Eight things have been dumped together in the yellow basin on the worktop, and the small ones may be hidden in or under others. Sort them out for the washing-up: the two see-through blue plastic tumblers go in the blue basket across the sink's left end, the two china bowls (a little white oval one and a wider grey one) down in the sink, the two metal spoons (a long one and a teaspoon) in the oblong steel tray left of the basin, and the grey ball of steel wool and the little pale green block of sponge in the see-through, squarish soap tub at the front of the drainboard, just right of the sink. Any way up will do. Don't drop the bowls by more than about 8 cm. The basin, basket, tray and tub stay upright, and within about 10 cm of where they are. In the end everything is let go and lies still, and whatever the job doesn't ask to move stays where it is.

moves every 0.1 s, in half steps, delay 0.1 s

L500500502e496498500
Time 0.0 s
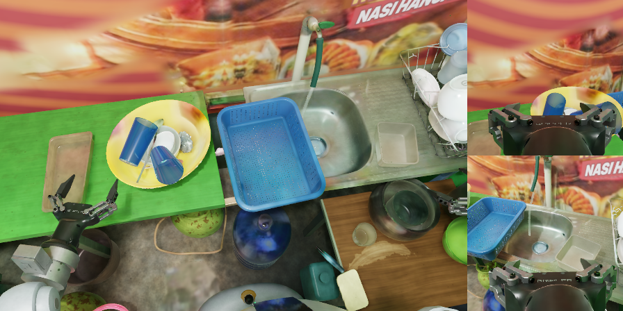C565 R622674316459559569586501550102e640636177 L420670315513526596599497488102e431678161

L498500506500504506500e480490500
L495500510501510514500e460476503
L491500515500516520500e441464505
L488502519500520524500e427452512
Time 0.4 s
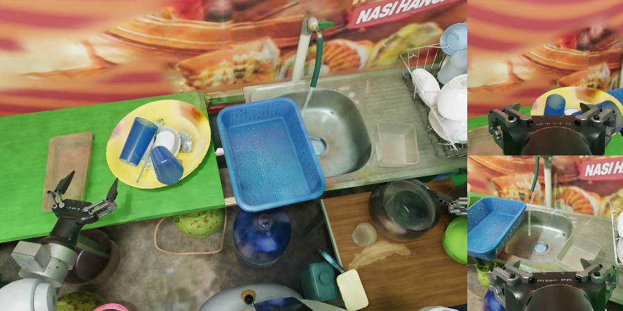C565 R622674316459559569586501550102e640636177 L420669317516526595598504482102e426675161

L490502525500524528500e414440517
L496506528499530532500e405428526
L501506530499536538500e401416538
L505510533497540540500e401408552
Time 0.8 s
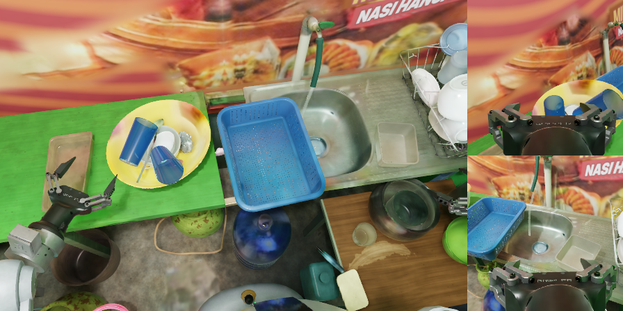C565 R622674316459559569586501550102e640636177 L420668322529530591589525463102e408662166

L513512533497544542500e404400566
L521518532497548542500e411396579
L528524528494552544500e422394594
L530528525492556544500e435394607
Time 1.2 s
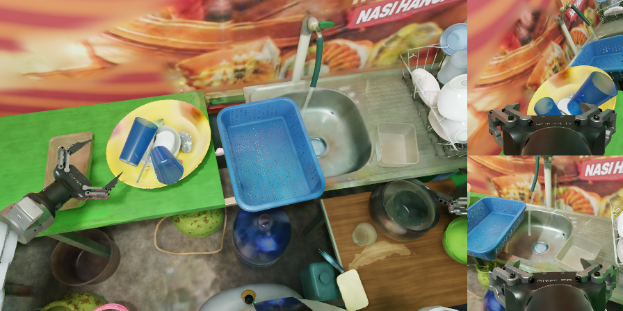C565 R622674316459559569586501550102e640636177 L425670329548543577560548436102e390642181

L534532523492556544500e448398616
L533538519492556544500e464404621
L535540513491558541500e477412627
L531538513491556537500e491424628
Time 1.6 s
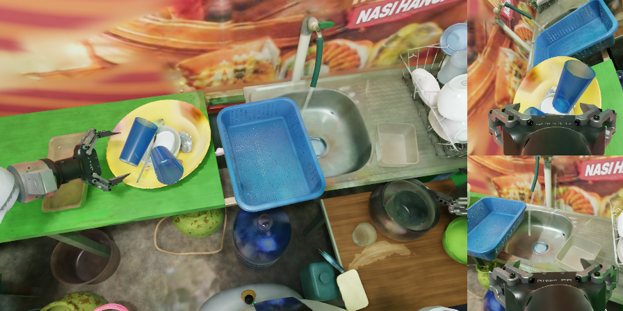C565 R622674316459559569586501550102e640636177 L434676333559563551511556418102e380621204

L525536512491552535500e504432621
L519536510491548533500e513442613
L519532510492544529500e520454602
L515528509494536526500e521464588
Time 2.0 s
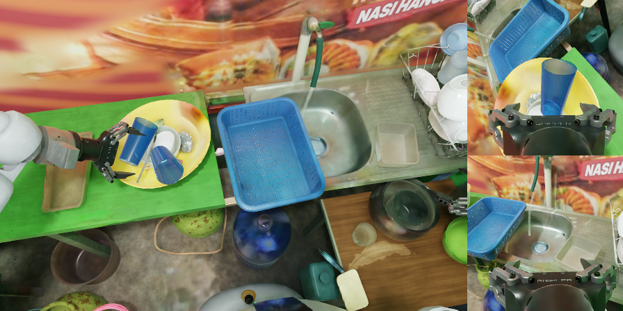C565 R622674316459559569586501550102e640636177 L441682335555580524466548419102e380608228

L511520509494530520500e520474568
L506516504495522514500e518484550
L501510506497512508500e510490529
L498504504e503496510
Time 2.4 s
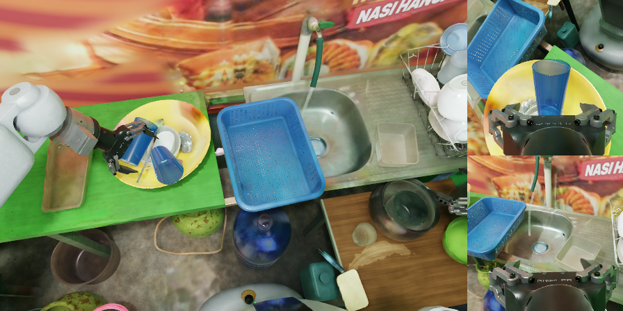C565 R622674316459559569586501550102e640636177 L444686337548587510445540427102e384603241

L496502502
hold
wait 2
L508518501500500500487
L516532503500500500487
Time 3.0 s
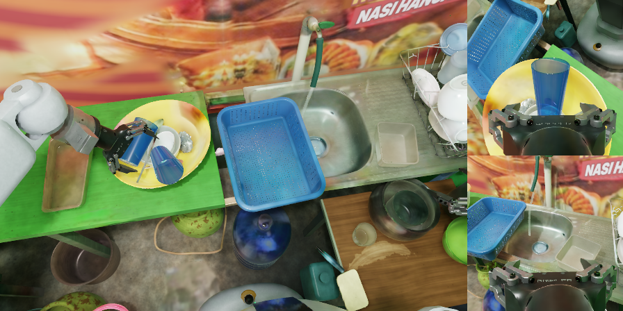C565 R622674316459559569586501550102e640636177 L443687337548587510444539427100e385603243

L524542500500500500490
L524542500
L524542498
L524540500
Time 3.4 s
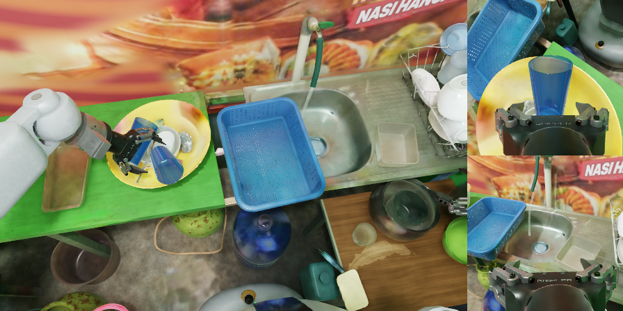C565 R622674316459559569586501550102e640636177 L447694338548587511444539427089e385604245

L520536500
L518530500
L510516499500500500460
L506506499500500500460
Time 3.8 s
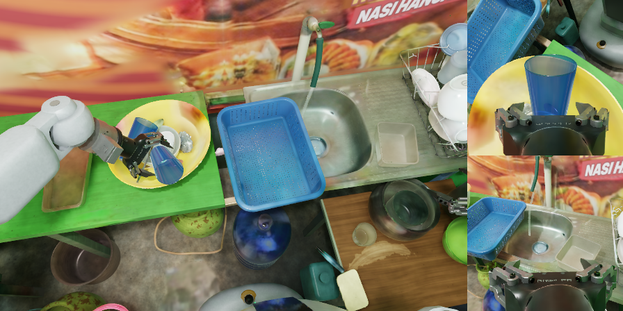C565 R622674316459559569586501550102e640636177 L451700339548587510444539427084e386605248

L502502498500500500460
L502502498498500500460
L502502498498500500460
L500502498500500500460
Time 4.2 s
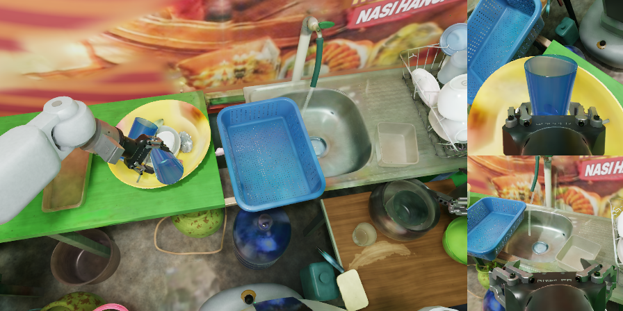C565 R622674316459559569586501550102e640636177 L451701339548587510444539427062e386605248

L498484498
L496468498
L507436511
L516416523
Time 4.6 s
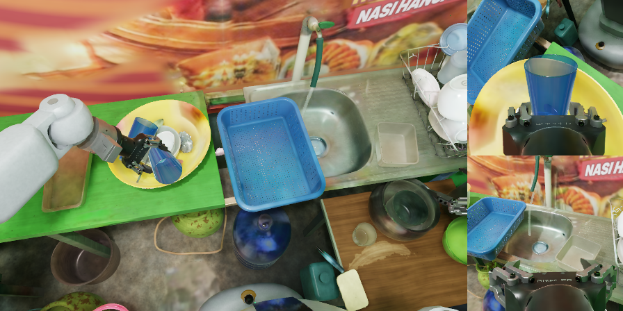C565 R622674316459559569586501550102e640636177 L451697338547588509444538427062e386604248

L535412541
L546420550
L552424552
L550424554
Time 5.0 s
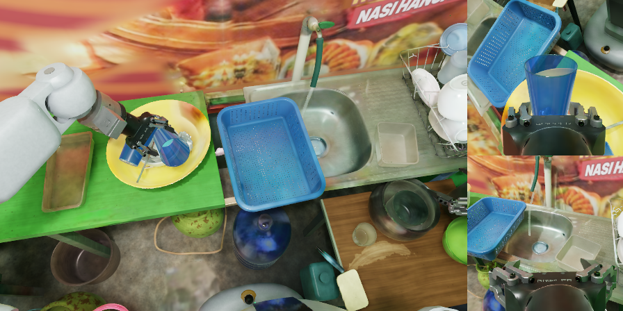C565 R622674316459559569586501550102e640636177 L458681345548587509444538427062e390599253

L527452534e520490530
L507480517
L496500504
hold
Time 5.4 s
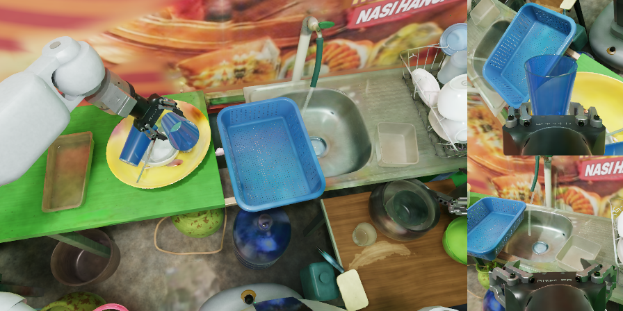C565 R622674316459559569586501550102e640636177 L463674350547587510444539427062e394596258

L500496502
L500496502
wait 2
L523498510504502502490
L545500516507504507490
L565500515509506507490
L565502513509508507490
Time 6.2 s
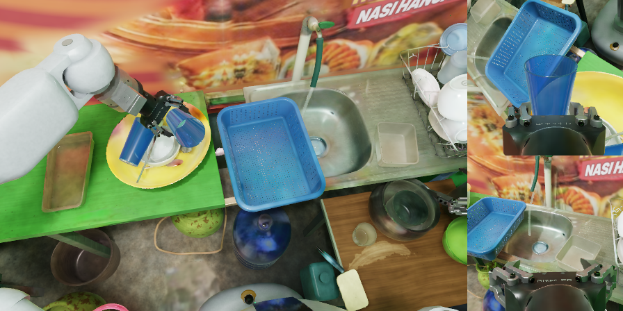C565 R622674316459559569586501550102e640636177 L468674353545588513442540429062e396595261

L561504515509508507490
L561506515509506507490
L561512513510506505490
L563516513508506505490
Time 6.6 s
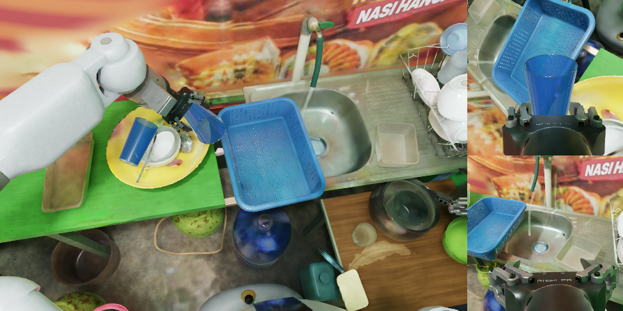C565 R622674316459559569586501550102e640636177 L480674357541589518438542434062e401592267

L559518513507506507490
L559518513511508507490
L559520513511508507490
L559524511509508509490
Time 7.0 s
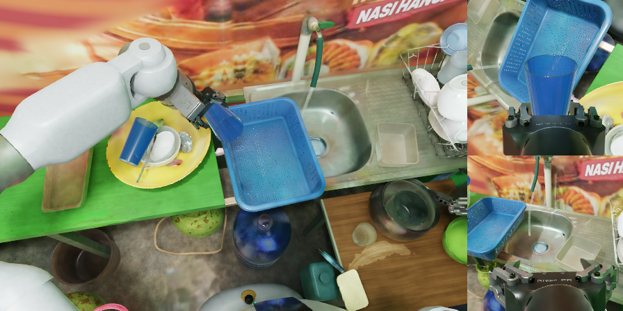C565 R622674316459559569586501550102e640636177 L491677361538590523433544440062e407591273

L559524511509506509490
L557526511509506507490
L555528511509508507490
L553530512509506507490
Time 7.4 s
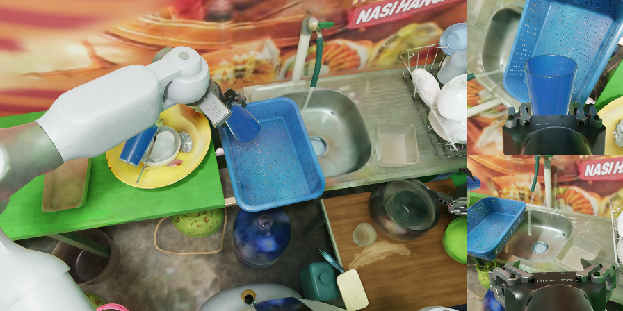C565 R622674316459559569586501550102e640636177 L502681365534590529429544446062e415591280

L553530512509506507490
L551530514509506507490
L549532514509506507490
L547536514511506507490
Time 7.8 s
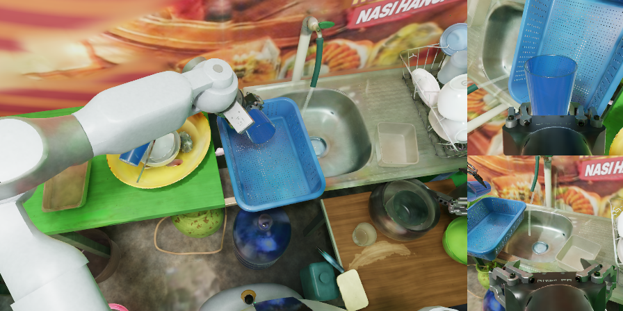C565 R622674316459559569586501550102e640636177 L513687368531589534424544452062e423592286

L545540514511506509490
L543544512511506509490
L537548511508504505490
L532552507504502504490
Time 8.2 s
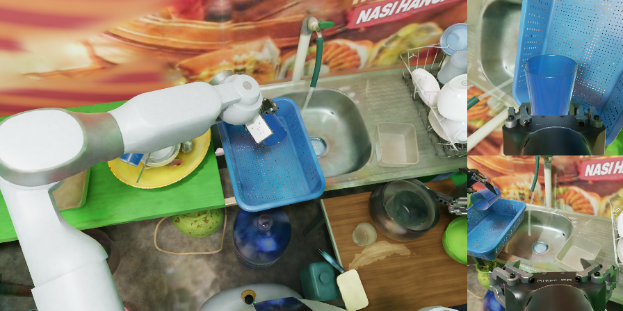C565 R622674316459559569586501550102e640636177 L522694371527587540420544459062e432594292

L523556508
L524556506e518548520
L510562505e507554515
L508562501
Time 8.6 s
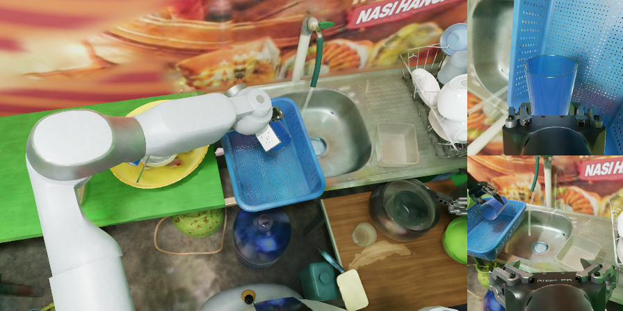C565 R622674316459559569586501550102e640636177 L526705372526587541419543460062e437601296

L506560500
L502562500
L500550498
L500538498
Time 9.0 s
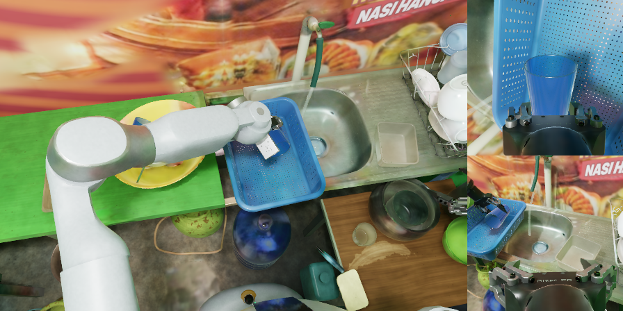C565 R622674316459559569586501550102e640636177 L527717372526587541419543459062e439609298

L502518500500502500518
L502508498500502500518
L502500500500500500516
L502500498500500500505
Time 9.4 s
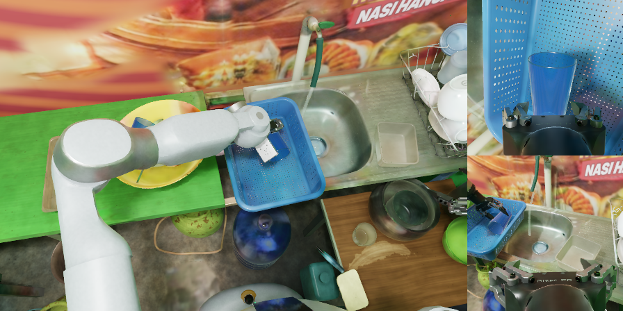C565 R622674316459559569586501550102e640636177 L527720373526587541419543460076e440611298

hold
L504502498
hold
L497462492
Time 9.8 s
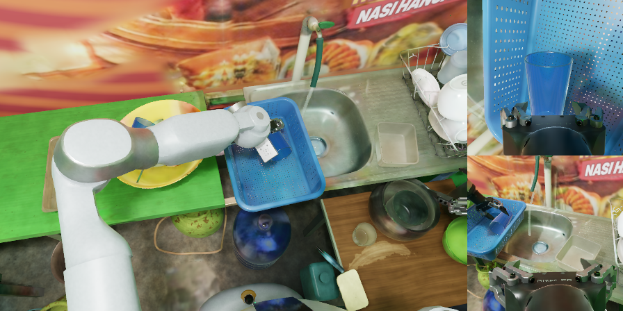C565 R622674316459559569586501550102e640636177 L527720373526587541419543460078e439610298

L489422485
L473402486e446454473
L459414481e439462467
L444426479500502498513
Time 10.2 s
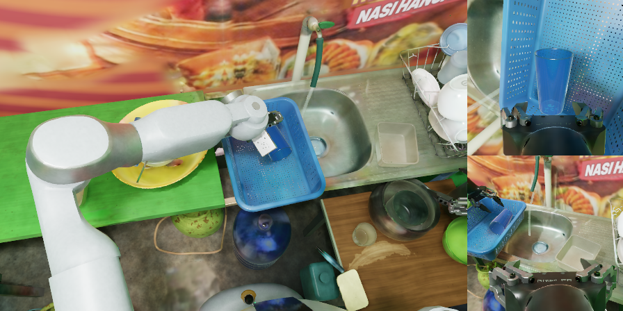C565 R622674316459559569586501550102e640636177 L522706371526587541419543459078e433604294

L441426481500502498513
L433430480500500500509
L435430481
L463460485
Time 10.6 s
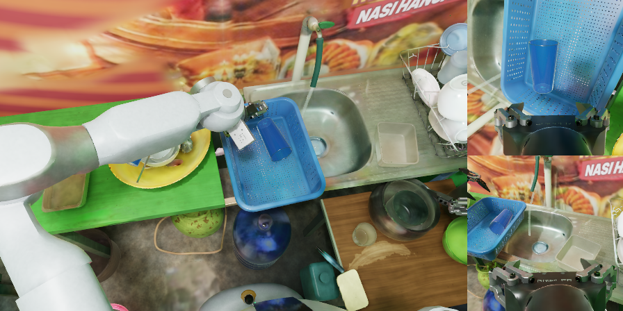C565 R622674316459559569586501550102e640636177 L509691368526587541419543460091e421596287

L493486493
L505502492
L502502496
L502502496
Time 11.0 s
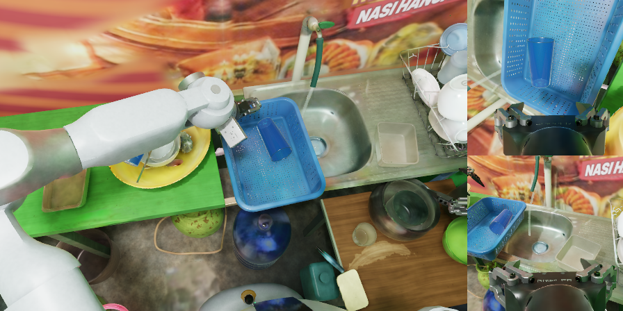C565 R622674316459559569586501550102e640636177 L506688367526587542419544460091e417594283

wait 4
L496498506502502502500e500496498
L480492520510508505500e497488492
L456484543519516510500e489476483
L431478554525522516500e484466473
L413476555526528520500e481460466
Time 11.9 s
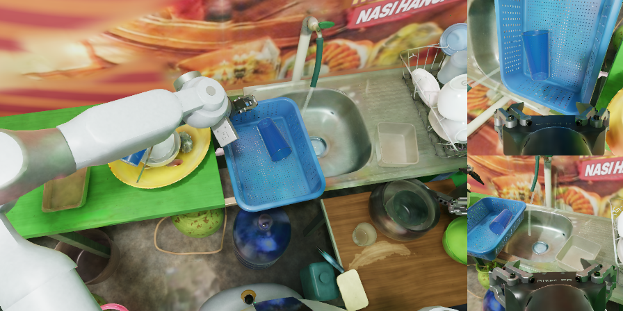C565 R622674316459559569586501550102e640636177 L502686371526584547414542472090e416591281

L396474545526532524500e477454458
L379482528520534528500e476452452
L369492505511536531500e476452448
L355502484503534534500e477454444
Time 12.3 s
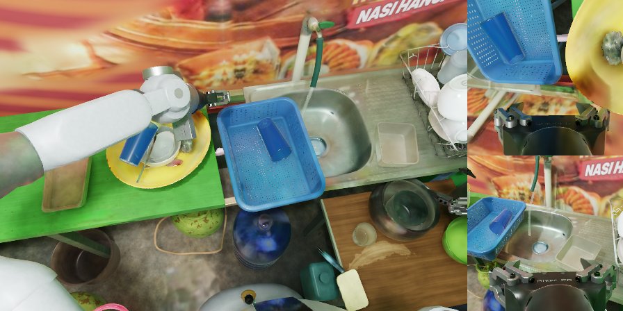C565 R622674316459559569586501550102e640636177 L482682378525581553404528502091e412582272

L345510463495530534500e477458442
L342516443487526531500e479462442
L343518431482518529500e481468444
L354516428480512524500e484474451
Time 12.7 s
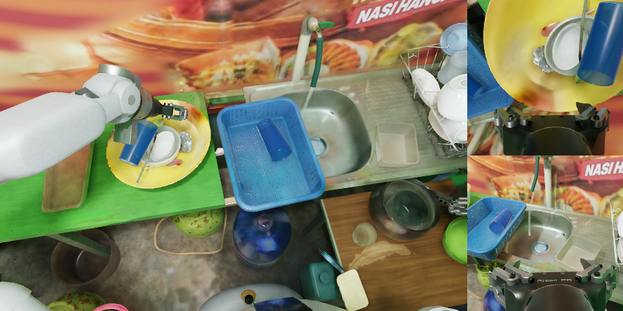C565 R622674316459559569586501550102e640636177 L453685368516589544403506524091e407574262

L377512432482508519500e487480459
L404508444487504513500e489486467
L443504465491500507500e494492479
L477502486e497498494
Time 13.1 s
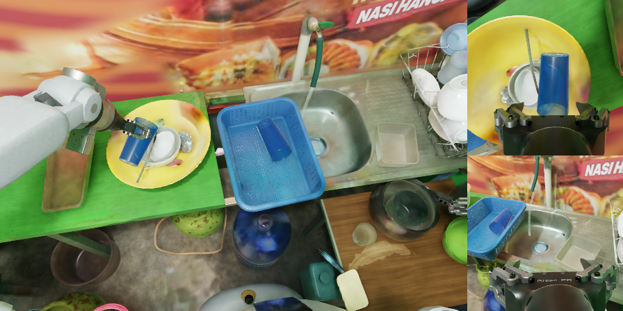C565 R622674316459559569586501550102e640636177 L431688355507594532404497529091e405570254

L494498498
hold
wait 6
L500518506
L501536510
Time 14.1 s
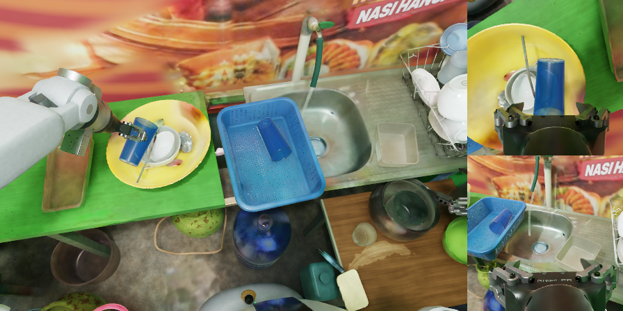C565 R622674316459559569586501550102e640636177 L429688355506595531404497529091e405570254

L503546512e535494543
L503544516e544488546
L499544514
L497548510
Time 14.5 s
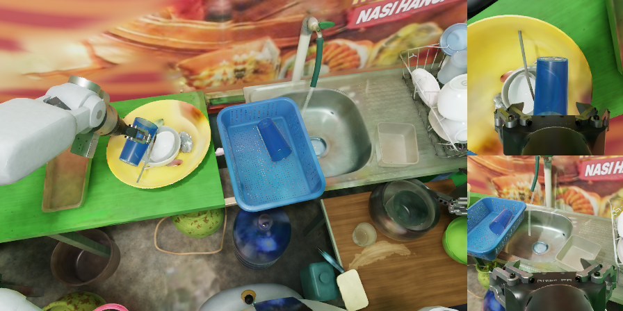C565 R622674316459559569586501550102e640636177 L430696357506595531404497529091e410570261

L501538512
L503530514e527502532
L501514510500500500460e524494522
L498506502500500502460
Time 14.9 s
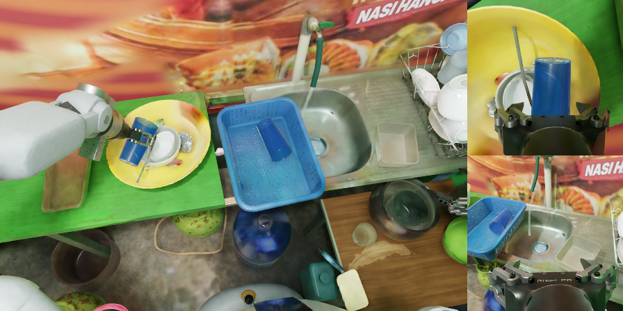C565 R622674316459559569586501550102e640636177 L431703359506595531404497529086e412572266

L496502502500500502460
L500502500500500500460
L502502500500500500460
L500502500500500500460
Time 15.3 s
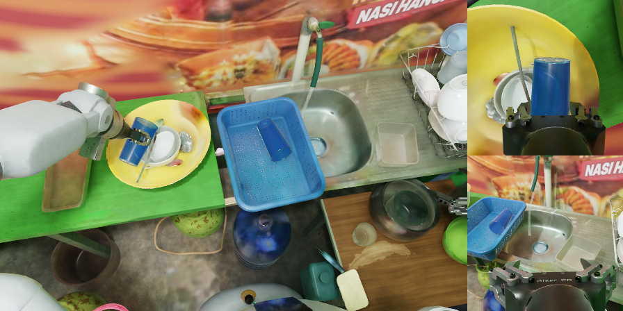C565 R622674316459559569586501550102e640636177 L430704359506595531404496529065e414572267

L500484498
L500466498
L518436498
L537418493e538440473
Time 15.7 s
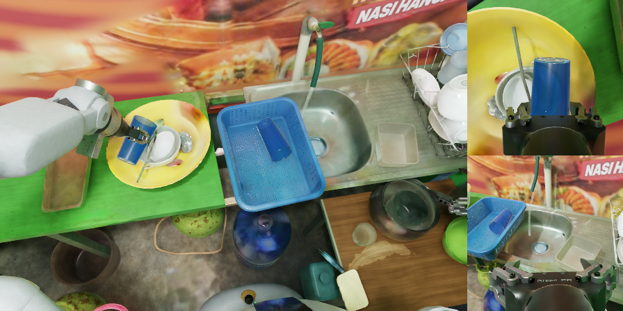C565 R622674316459559569586501550102e640636177 L430699359505595531404496529065e415569265

L559416495e556432481
L567424496
L569432494
L574428498e568446484
